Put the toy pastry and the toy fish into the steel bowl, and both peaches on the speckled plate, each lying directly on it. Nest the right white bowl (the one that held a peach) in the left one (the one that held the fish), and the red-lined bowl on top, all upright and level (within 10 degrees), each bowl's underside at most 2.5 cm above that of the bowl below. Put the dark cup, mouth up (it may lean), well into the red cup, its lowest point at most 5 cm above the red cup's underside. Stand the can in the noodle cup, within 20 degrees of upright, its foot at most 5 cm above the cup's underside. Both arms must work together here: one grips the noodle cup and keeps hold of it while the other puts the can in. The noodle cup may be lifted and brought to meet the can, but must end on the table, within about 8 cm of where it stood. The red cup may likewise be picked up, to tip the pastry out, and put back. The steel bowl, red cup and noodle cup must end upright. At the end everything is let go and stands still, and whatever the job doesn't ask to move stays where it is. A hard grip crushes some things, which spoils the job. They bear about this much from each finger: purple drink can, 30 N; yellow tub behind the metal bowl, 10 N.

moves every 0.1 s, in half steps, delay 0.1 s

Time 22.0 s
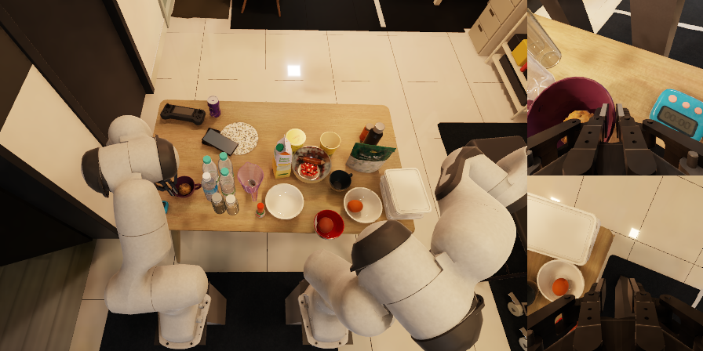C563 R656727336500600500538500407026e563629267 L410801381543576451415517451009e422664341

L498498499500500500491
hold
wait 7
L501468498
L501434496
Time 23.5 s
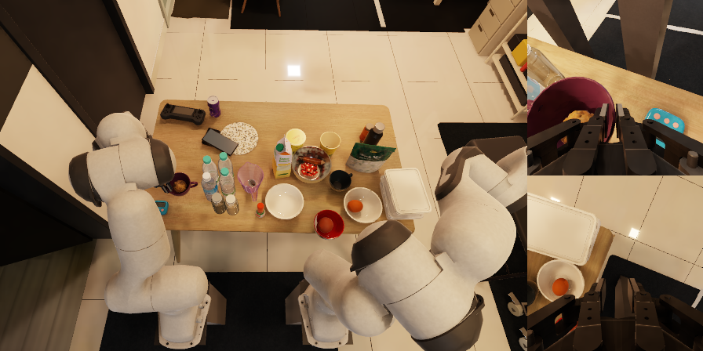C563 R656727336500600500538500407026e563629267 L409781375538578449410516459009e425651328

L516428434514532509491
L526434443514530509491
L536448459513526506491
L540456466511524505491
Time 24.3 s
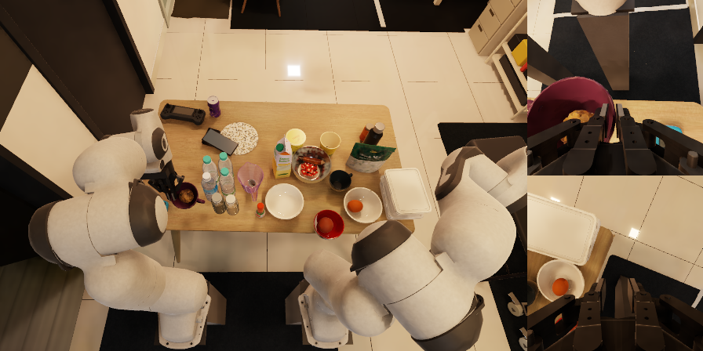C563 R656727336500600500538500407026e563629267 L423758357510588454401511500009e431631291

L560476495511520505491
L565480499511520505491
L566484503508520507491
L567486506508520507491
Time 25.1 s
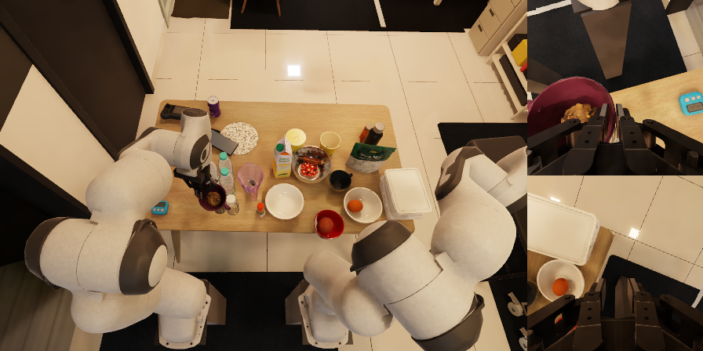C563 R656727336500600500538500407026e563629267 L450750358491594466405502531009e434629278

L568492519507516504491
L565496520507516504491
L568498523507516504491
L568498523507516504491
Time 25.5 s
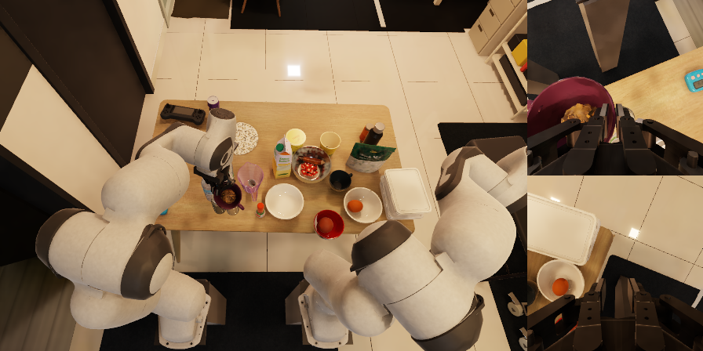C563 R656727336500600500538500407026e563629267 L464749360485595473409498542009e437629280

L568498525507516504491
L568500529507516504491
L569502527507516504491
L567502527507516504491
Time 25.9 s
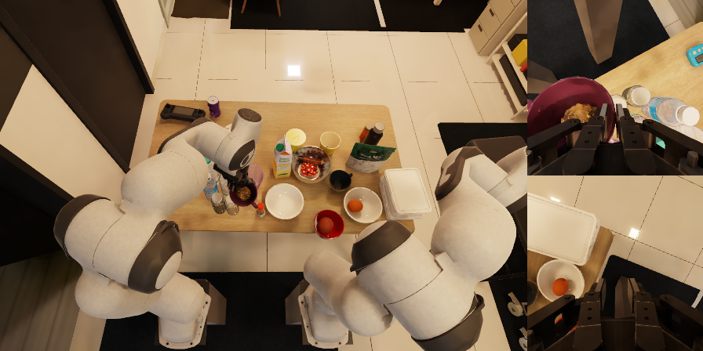C563 R656727336500600500538500407026e563629267 L478748365479596480415493553009e441630285

L567502529507516504491
L566504531507514504491
L567506533507514504491
L567506533508516502491
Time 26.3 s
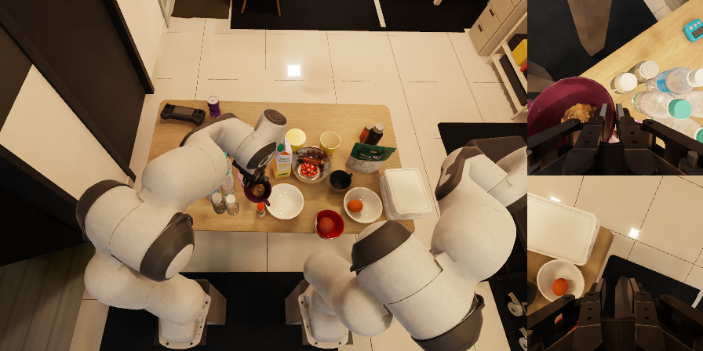C563 R656727336500600500538500407026e563629267 L491749370474596487422487562009e446631291

L567506533507516504491
L565506534507514504491
L566508537507514504491
L566508537507516504491
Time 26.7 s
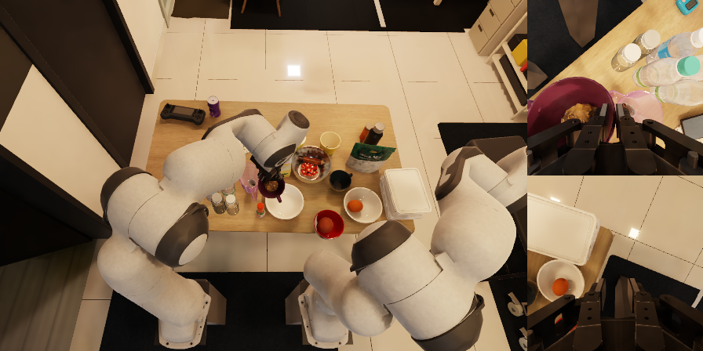C563 R656727336500600500538500407026e563629267 L504750376471596495430482569009e452635299

L564508538507516504491
L564510538505516504491
L561510540505516504491
L560510542507516504491
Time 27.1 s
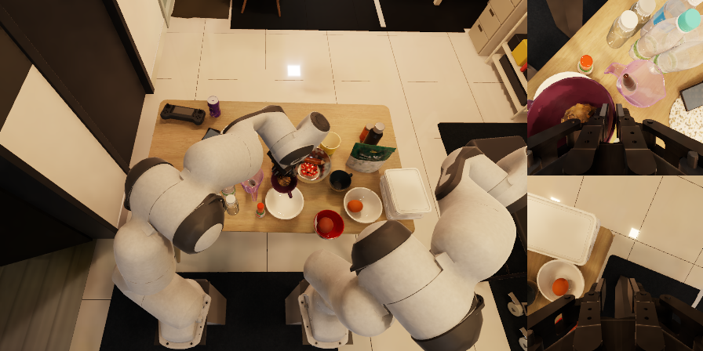C563 R656727336500600500538500407026e563629267 L517752384468595504440477576009e459639306

L560510542507516504491
L560512542507516504491
L559514545507516504491
L557514547507518504491
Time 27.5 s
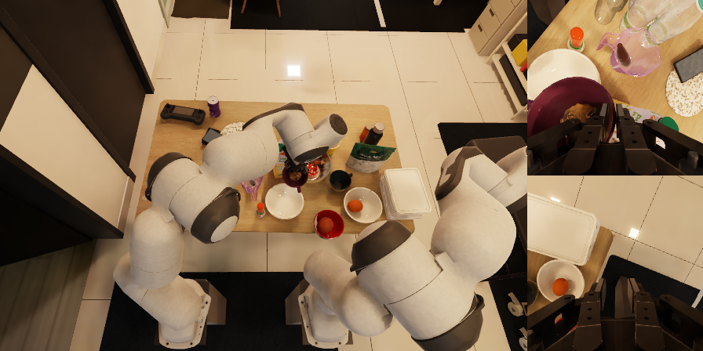C563 R656727336500600500538500407026e563629267 L529754392466593513450471581009e467646313

L556514549507518504491
L554514550507518504491e531546537
L553516554507518504491e531548537
L548518554507518504491
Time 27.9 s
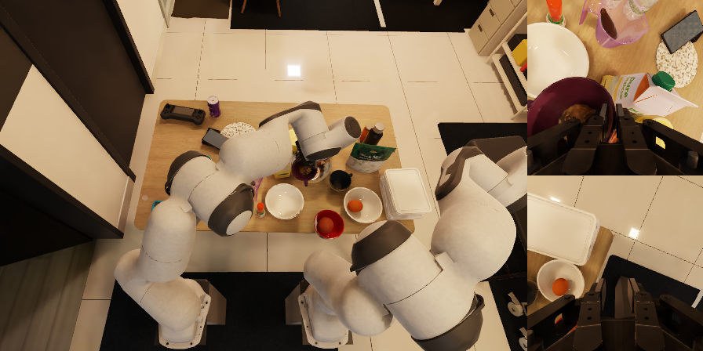C563 R656727336500600500538500407026e563629267 L540757401466591523462465586009e474654319

L547518558507520504491
L546518556509520505491
L529512534506510502491
L519512533504510501491
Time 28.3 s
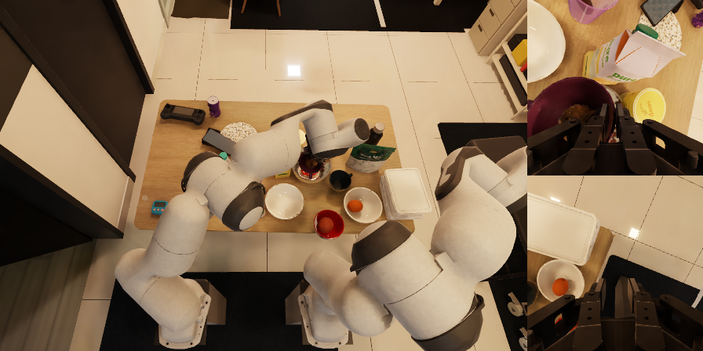C563 R656727336500600500538500407026e563629267 L549761411466589532475459588009e479663324

L517510534503512503491
L521512542506512502491
L517514526504508501491
L513508521504508501491
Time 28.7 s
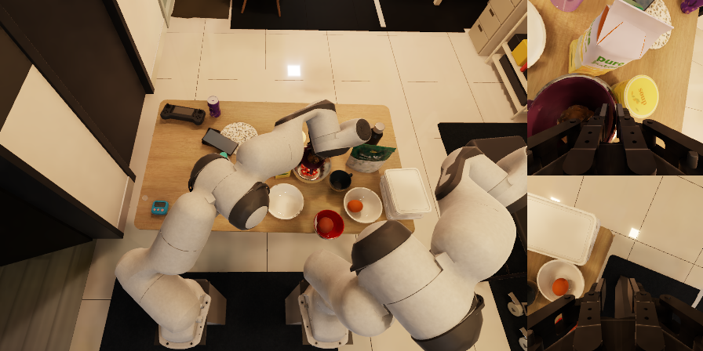C563 R656727336500600500538500407026e563629267 L552763418467587537482456588009e482668326

L509504519502508501491
L511508520502506501491
L509510519502504501491
L507506517502504501491
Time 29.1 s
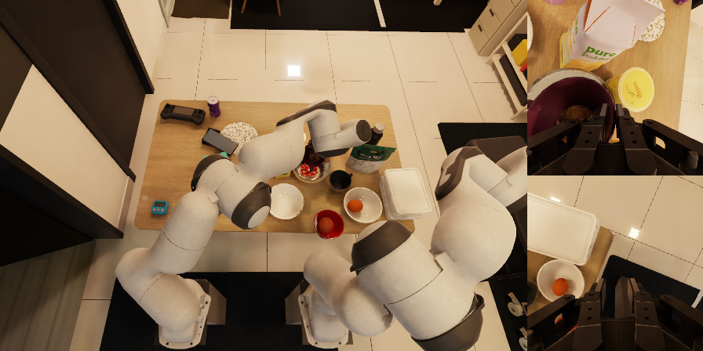C563 R656727336500600500538500407026e563629267 L553764421468586540486454588009e483670327

L508506515502506501491
L508506515502506501491
L507506512
L505504506
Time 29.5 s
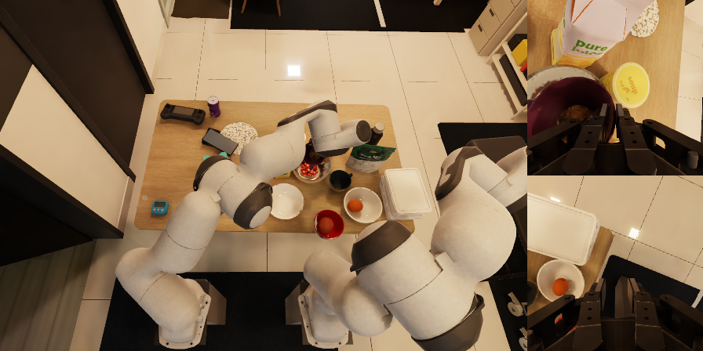C563 R656727336500600500538500407026e563629267 L554764424469585542490453587009e484672327

L503500503
hold
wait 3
L501510502510500495491
L502516501518500489491
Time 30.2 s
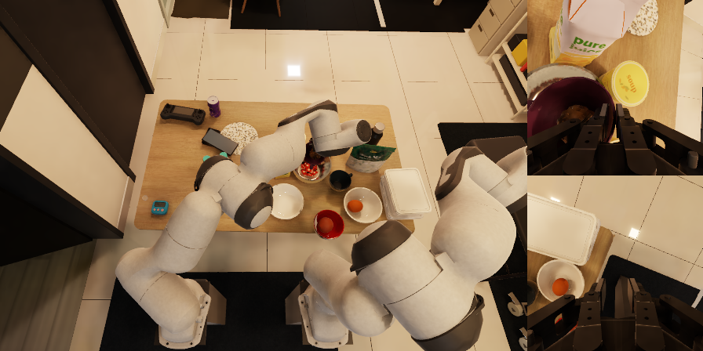C563 R656727336500600500538500407026e563629267 L555765424469585543489452587009e484673327

L499526496528502483491
L495526494533500481491
L495524494537500480491
L496524493535500481491
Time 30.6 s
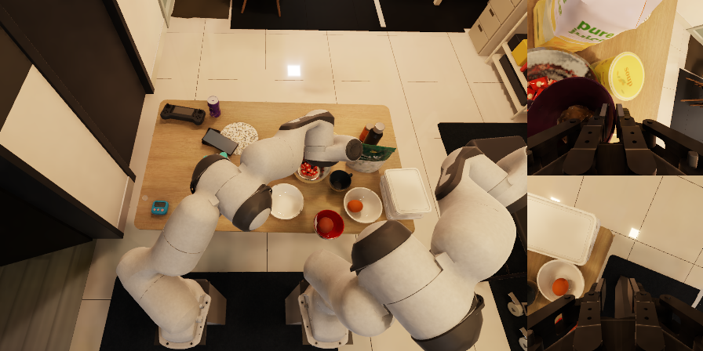C563 R656727336500600500538500407026e563629267 L555769425479578560483437576009e483668324

L497520491536502480491
L494518492536502480491
L491520489536502480491
L492518485534500479491
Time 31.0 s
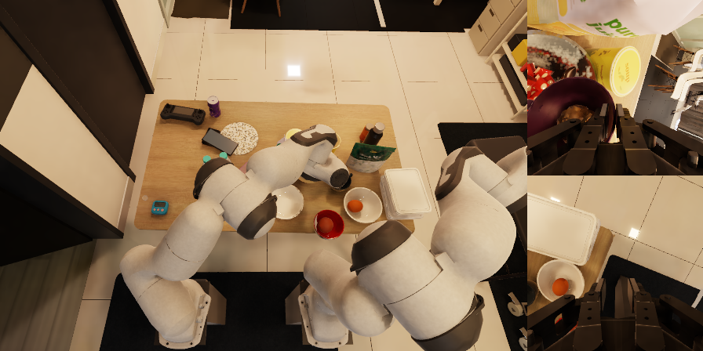C563 R656727336500600500538500407026e563629267 L554774423489562577473423558009e486666319

L493514481534500479491
L489512480533500481491
L491508487522500490491
L493506488516502490491
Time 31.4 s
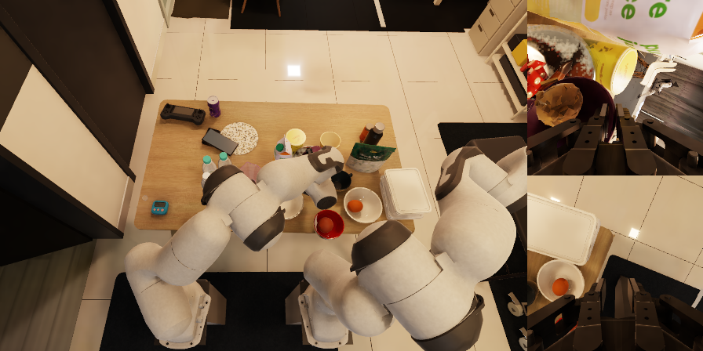C563 R656727336500600500538500407026e563629267 L553776420496544590463416540009e491667314

L492502493514500490491
L490504486518502489491
L493508481515500492491
L496506484515500492491
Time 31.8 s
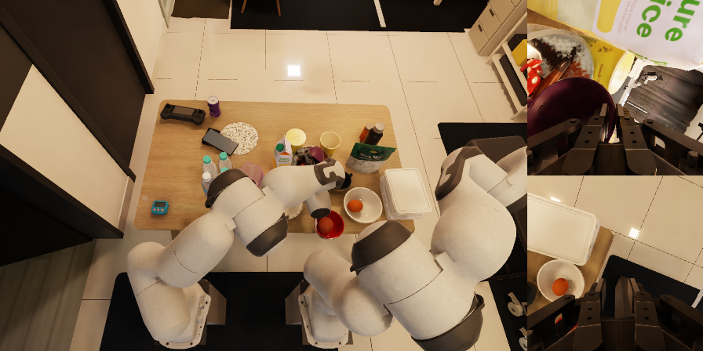C563 R656727336500600500538500407026e563629267 L552777418499534594457415530009e493668312

L491506489513500491491
L490504491513502491491
L494504492506502495491
hold
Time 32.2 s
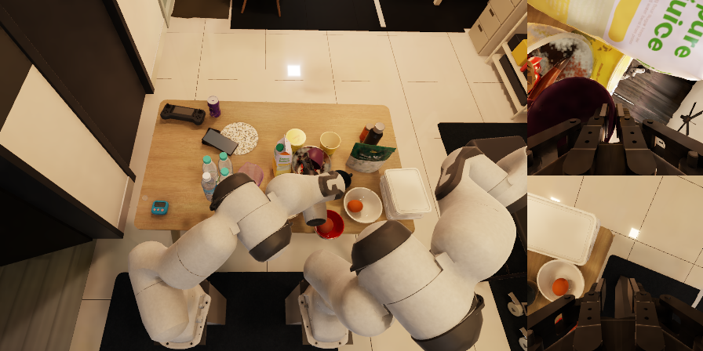C563 R656727336500600500538500407026e563629267 L551778416500525597453415522009e495669310

hold
hold
hold
hold
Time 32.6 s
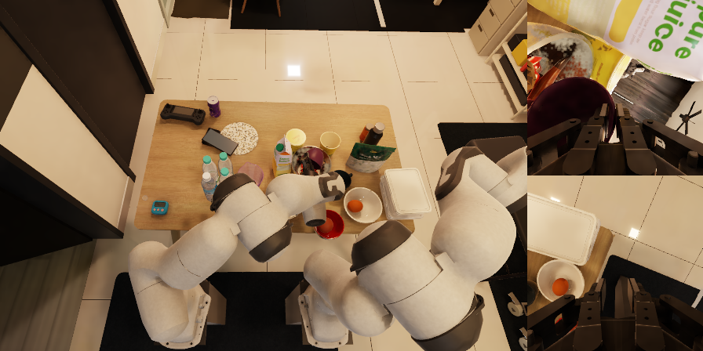C563 R656727336500600500538500407026e563629267 L551778416501525597453415523009e495669309

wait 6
L504496507490500505491
L509490513479500513491
L514482523470498516491
L513480525468498517491
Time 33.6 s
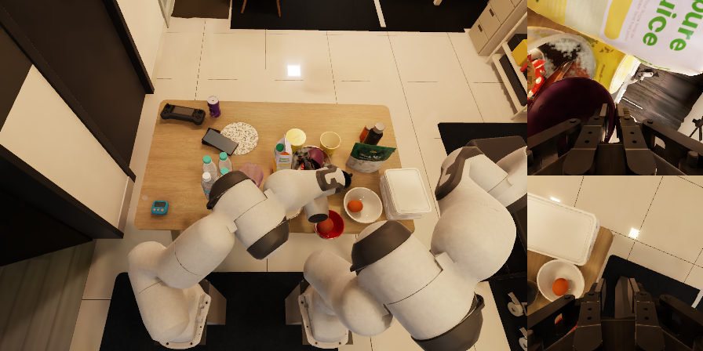C563 R656727336500600500538500407026e563629267 L551777417499535594458415531009e493667311

L511488518467500519491
L510486516466500521491
L509480513464500520491
L510478514465500519491
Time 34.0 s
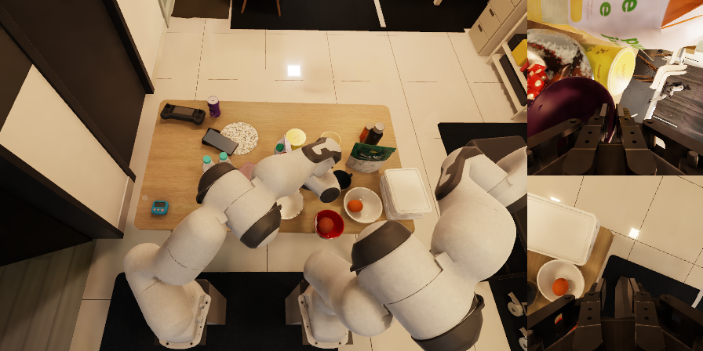C563 R656727336500600500538500407026e563629267 L553773421492555583469419551009e488664316

L509480511465500519491
L506482508466498521491
L507484504464498520491
L508486507465500519491
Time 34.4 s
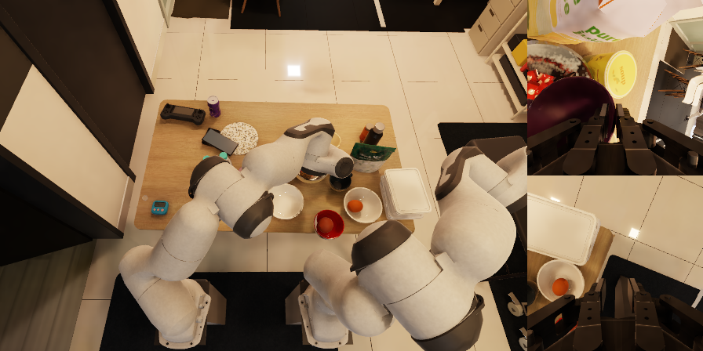C563 R656727336500600500538500407026e563629267 L554768423483572567480431569009e484664321

L507490504465500519491
L503490503465498519491
L494482473469490512491
L482474450473482506491
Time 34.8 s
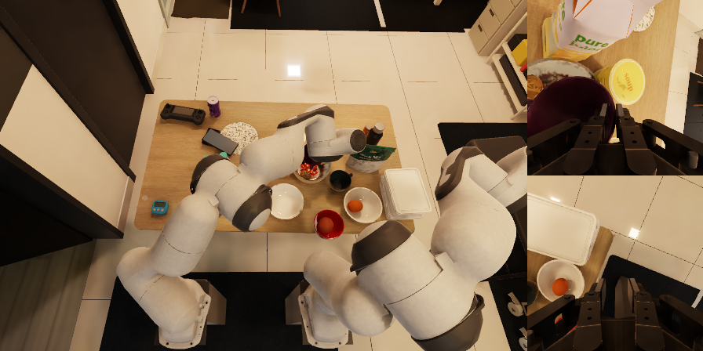C563 R656727336500600500538500407026e563629267 L554765423473584548486448584009e483668325

L477476451480484502491
L473480452487484500491
L465488450491482495491
L458486439491480495491
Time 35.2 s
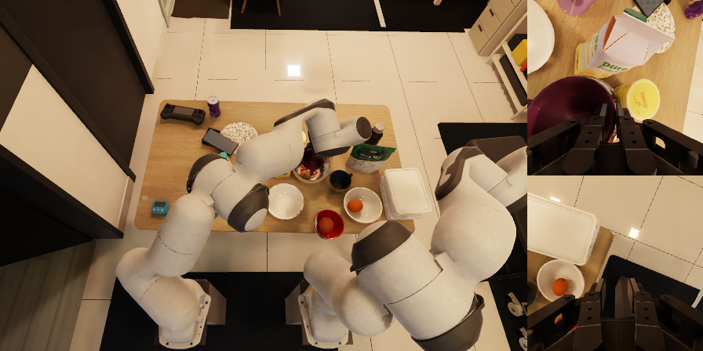C563 R656727336500600500538500407026e563629267 L549760413467588533476458588009e481664323

L457478443491480495491
L453484448493480496491
L453492448493482496491
L451492449493482496491
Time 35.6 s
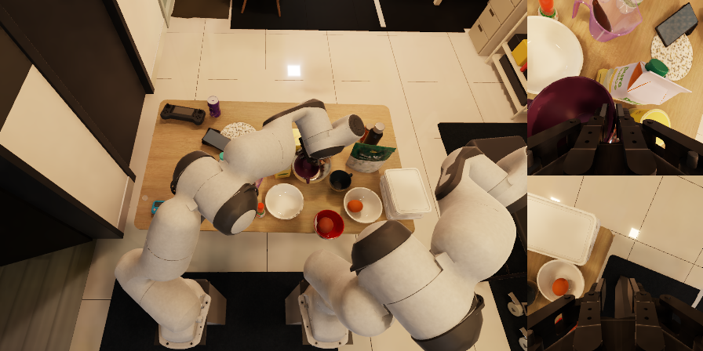C563 R656727336500600500538500407026e563629267 L540756402465591522462465586009e474654319

L448488451493482496491
L448490453493482496491
L445492454493482496491
L443496455494482494491
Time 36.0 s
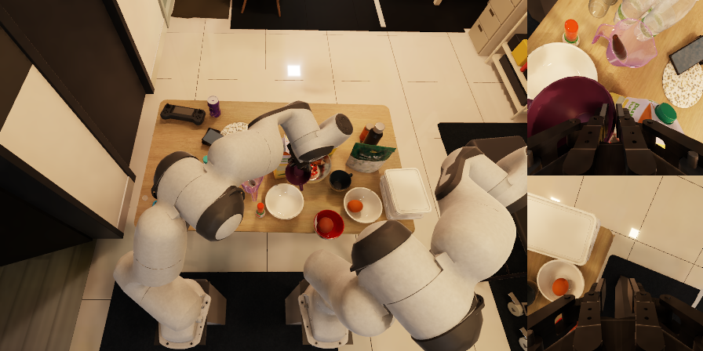C563 R656727336500600500538500407026e563629267 L530753392466593513451470582009e467646313

L441498459494484494491
L441498461494484494491
L443496462493484496491
L443496462493482496491
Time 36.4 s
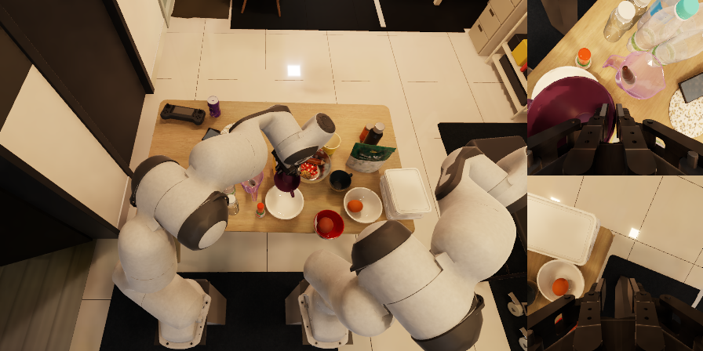C563 R656727336500600500538500407026e563629267 L517752384468595504440476577009e459640306

L440498463493482496491
L440500465493484496491
L439502467495484494491
L438502469495484494491
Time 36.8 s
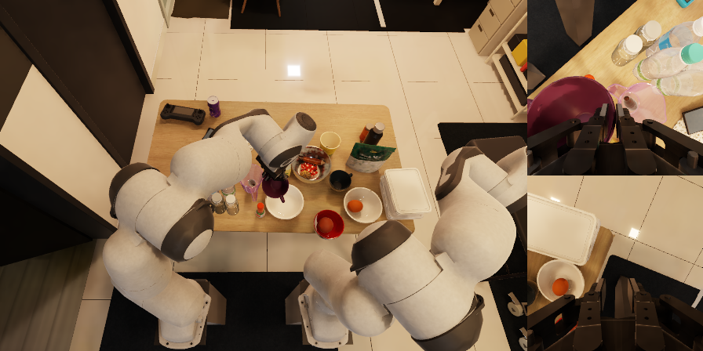C563 R656727336500600500538500407026e563629267 L505752376470595495431482570009e453635300

L437502468494484494491
L438502471493484496491
L439502473493484496491
L437504472493486496491
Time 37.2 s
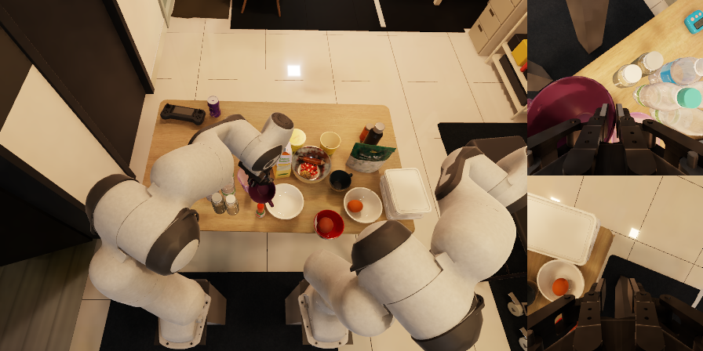C563 R656727336500600500538500407026e563629267 L492752370474596488422487562009e447632293

L435504474494484494491
L434506476495484494491
L436506478495484496491
L438508477493484496491
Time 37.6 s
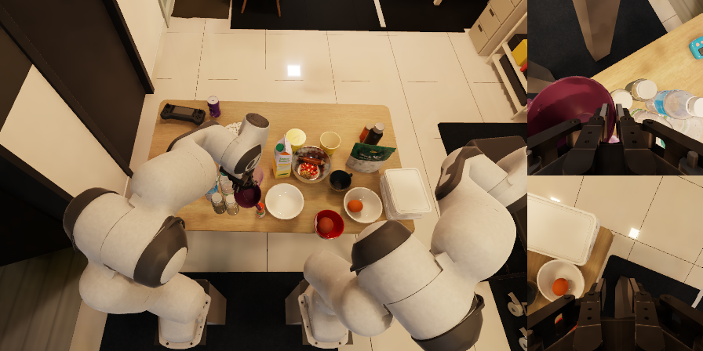C563 R656727336500600500538500407026e563629267 L478752364478596480415492553009e442630286

L437508481493484496491
L433508480494484494491
L435510480493484496491
L434510482493482496491
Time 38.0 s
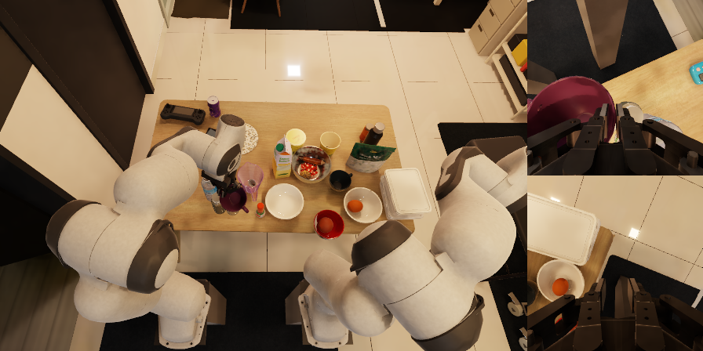C563 R656727336500600500538500407026e563629267 L465754360484595473410497543009e438629282

L435512486493482496491
L435512488494482494491
L433514488492482493491
L434514490491482495491
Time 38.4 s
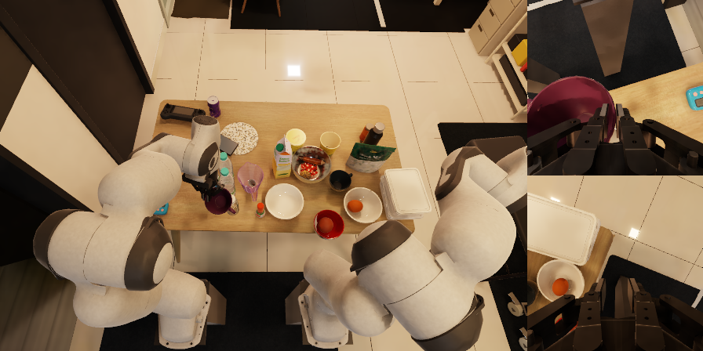C563 R656727336500600500538500407026e563629267 L451757357491594467405502530009e436629281

L435516493491482495491
L436520497493482496491
L435524501491480495491
L434524503491480495491
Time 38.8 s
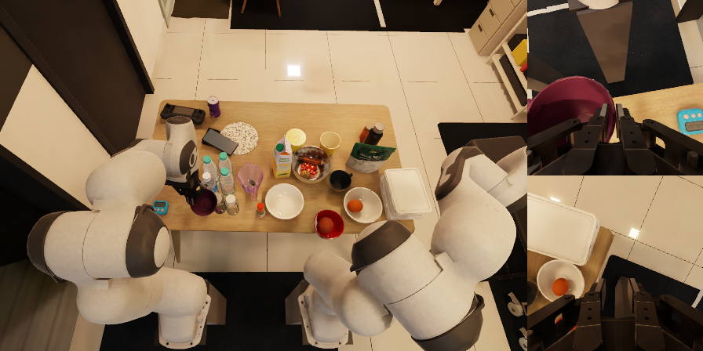C563 R656727336500600500538500407026e563629267 L437760354499592460402506517009e433629284

L436526510491478495491
L438526512491478495491
L441530515490478493491
L440532517488478492491
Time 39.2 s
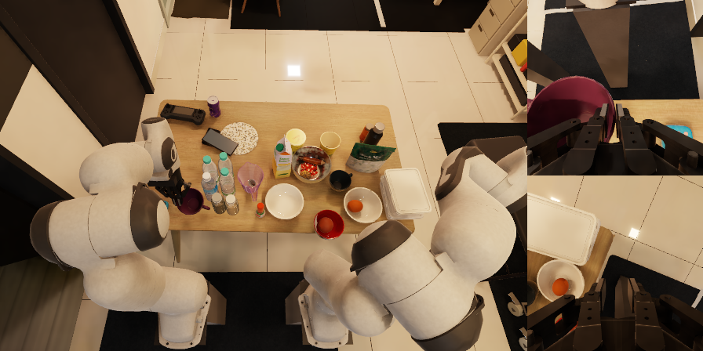C563 R656727336500600500538500407026e563629267 L424765356509589455401510500009e431631293

L446536527489476495491
L452538535489474495491
L462542543488474492491
L466544544488474492491
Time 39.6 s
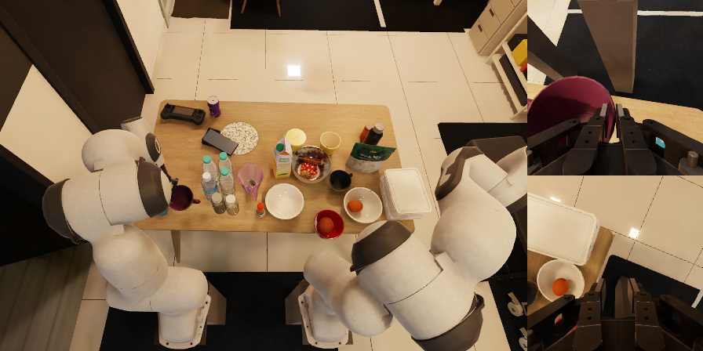C563 R656727336500600500538500407026e563629267 L414773360521585452403514481009e429637308

L472544550489476495491
L480542552489476495491
L493542558489476495491
L502544561489478495491e470560564
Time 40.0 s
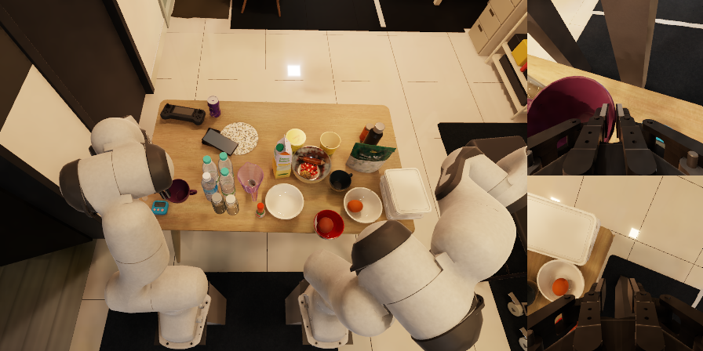C563 R656727336500600500538500407026e563629267 L409782370534580450408516463009e425647324

L508542557491482495491e472556552
L506536548493484496491
L498522529494490498491
L501526511
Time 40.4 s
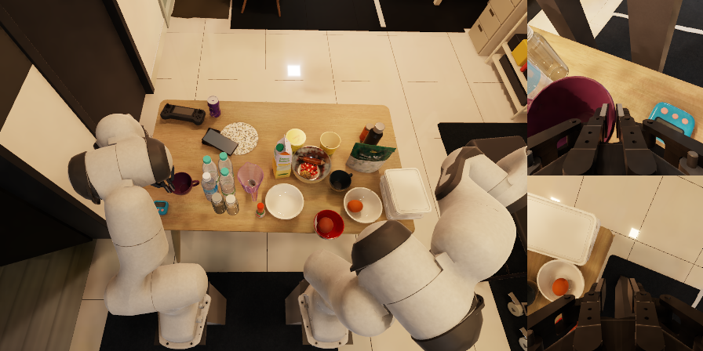C563 R656727336500600500538500407026e563629267 L410790380543576451414517451009e421657334

L499528502
L498530499
L498526501
L499520504
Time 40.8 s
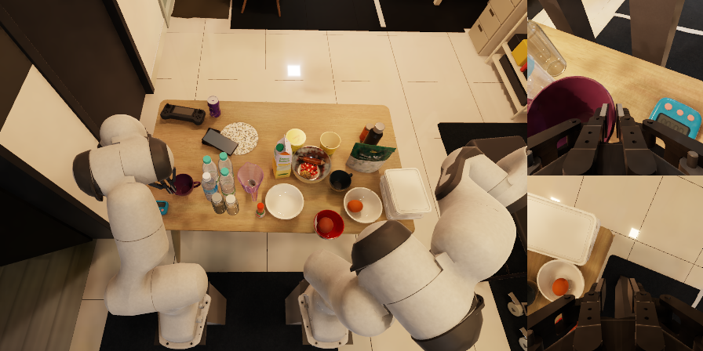C563 R656727336500600500538500407026e563629267 L410795380543575450415516451009e420661337

L499520504
L499522502
L498518501
L498514501
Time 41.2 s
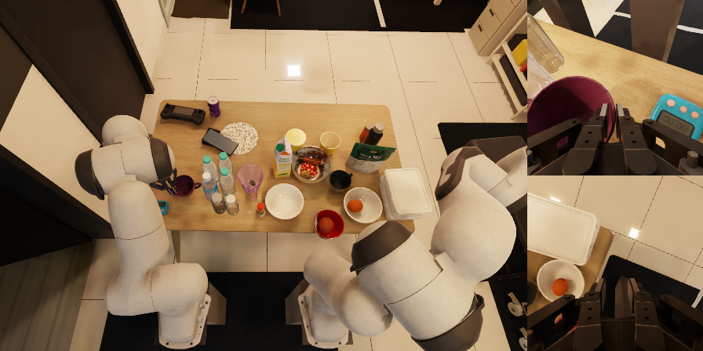C563 R656727336500600500538500407026e563629267 L410798380543575450415516451009e420662339

L497514503
L497514503
L498512501
L498506501500500500515
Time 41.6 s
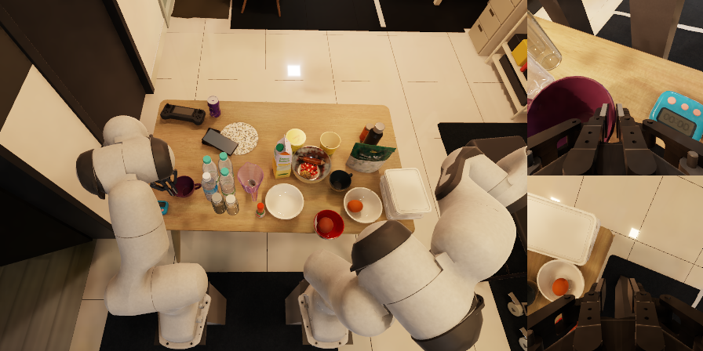C563 R656727336500600500538500407026e563629267 L410800380543575450415516451009e420664340

L499502502500500500515
L499502502500498500515
L498502499500498500507
L498502499
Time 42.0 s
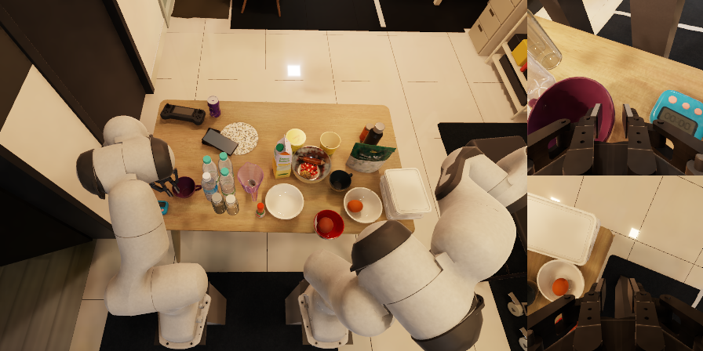C563 R656727336500600500538500407026e563629267 L410800381544575451415517451024e420664340

hold
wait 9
L496470507
L490440512
L511406493503494505500
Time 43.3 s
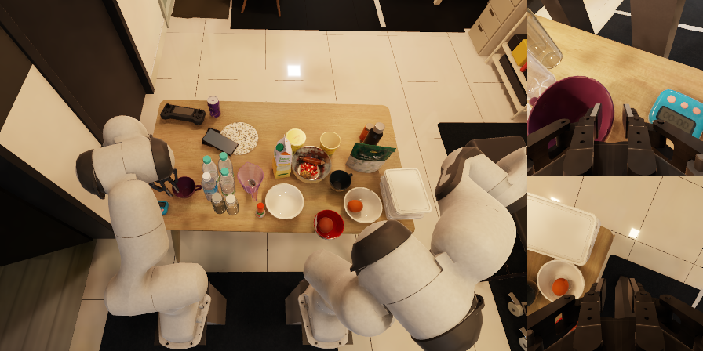C563 R656727336500600500538500407026e563629267 L409798381544575451415517450024e420662338

L533398468504488507500
L558404449506486508500
L558410453508486509500
L553424462508486509500
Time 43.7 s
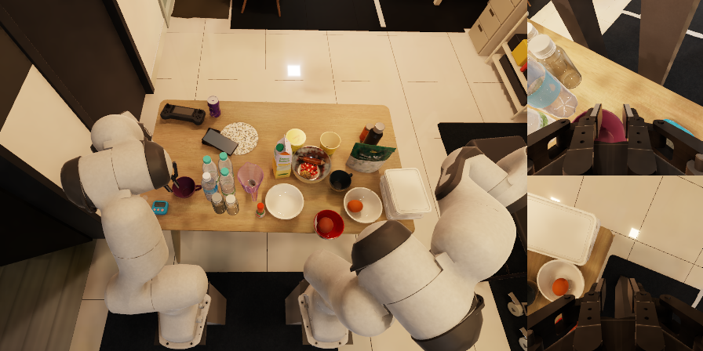C563 R656727336500600500538500407026e563629267 L416778376543579456418514444024e425647324

L552434466508488509500
L552448472506488508500
L551452476506488508500
L553458478506488508500
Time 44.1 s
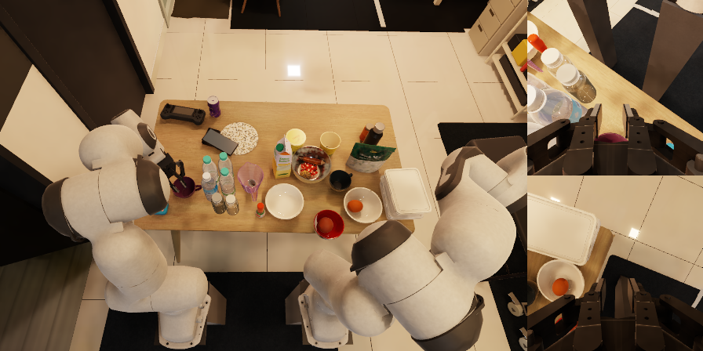C563 R656727336500600500538500407026e563629267 L427765371542583464423512437024e429635306

L556462482506488508500
L562466483506488508500
L563468486506488506500
L564474488506486506500
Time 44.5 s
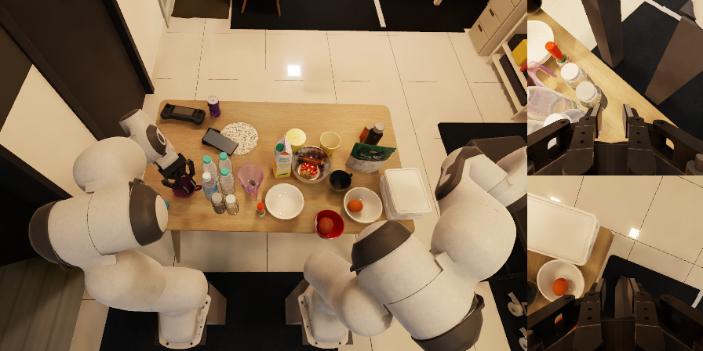C563 R656727336500600500538500407026e563629267 L438757368540587471428510431024e431631291

L566480489506486508500
L569488494506488508500
L573490495506488508500
L568492498506488508500
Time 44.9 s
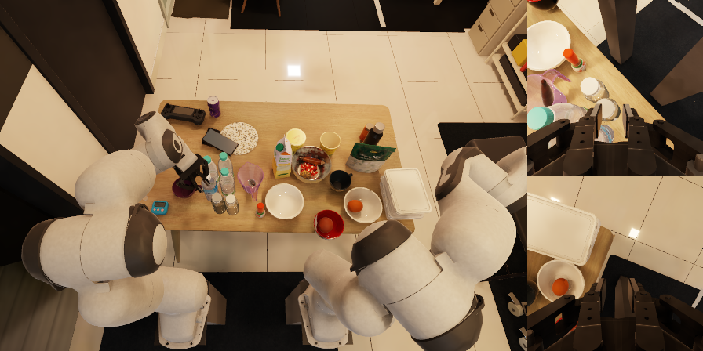C563 R656727336500600500538500407026e563629267 L452753366538590478434509425024e433629281

L570494498506488508500
L571500501506488506500
L570506503506488506500
L568510504506488508500
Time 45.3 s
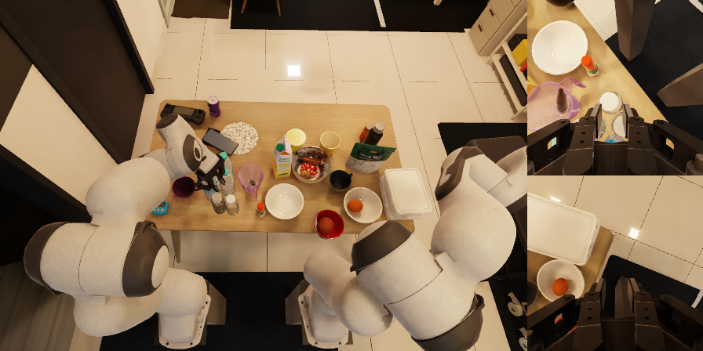C563 R656727336500600500538500407026e563629267 L466752367535592484440509420024e435629277

L568508504504488507500
L569510507505488506500
L569514508505490506500
L568516510506490506500
